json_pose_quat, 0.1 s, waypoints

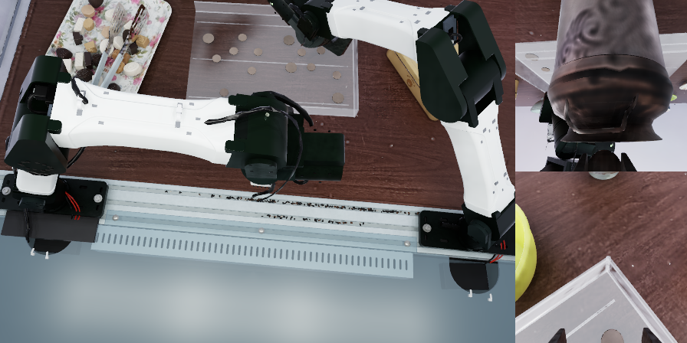R 415 -129 39, 60 -38 -71, -54 -84 -1, 52. L 137 3 177, 71 -1 -70, 2 100 0, 24. Camera -166 5 817, 30 1 -95, 9 -100 2
{"right": {"position": [0.415, -0.129, 0.039], "rotation": [0.104, 0.886, -0.261, 0.368], "gripper": 0.052}, "left": {"position": [0.137, 0.003, 0.177], "rotation": [0.385, 0.009, 0.923, -0.003], "gripper": 0.024}}

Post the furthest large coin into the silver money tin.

{"right": {"position": [0.409, -0.132, 0.030], "rotation": [0.113, 0.888, -0.258, 0.364], "gripper": 0.043}, "left": {"position": [0.136, 0.008, 0.175], "rotation": [0.384, 0.008, 0.923, -0.001], "gripper": 0.019}}
